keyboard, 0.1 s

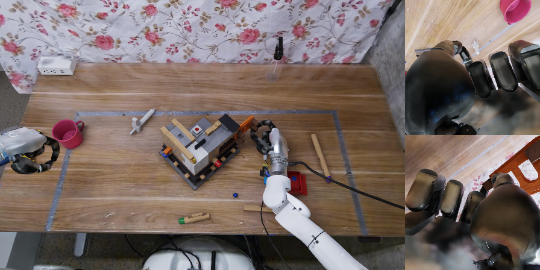R 185 949 561, -64 32 70, -74 0 -68, 12, tips 4 -160 235, 4 -181 237, 9 -150 145, 31 -152 139, 49 -153 126. L -402 769 347, 26 97 -3, 9 0 100, 0, tips -25 169 216, -27 176 217, -17 159 128, 3 163 122, 21 171 111. Camera 1041, 0 87 49, 100 0 0

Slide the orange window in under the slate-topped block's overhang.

R> s1 x12
